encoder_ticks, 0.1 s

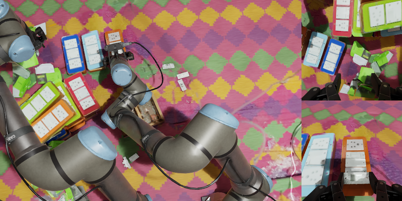R joints -50 -132 -89 -16 69 29, 766 104 79, 64 4 -77, 7 -100 0, 56. L joints -66 -129 -47 -93 89 -183, 753 415 275, 0 1 -100, -44 90 1, 66. Camera 228 41 1315, 23 -4 -97, -16 -99 0
1474,541,1040,1868,2838,2379,56,1297,582,1517,991,3066,-30,66

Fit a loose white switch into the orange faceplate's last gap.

1475,538,1038,1871,2838,2381,46,1297,582,1517,991,3066,-30,66
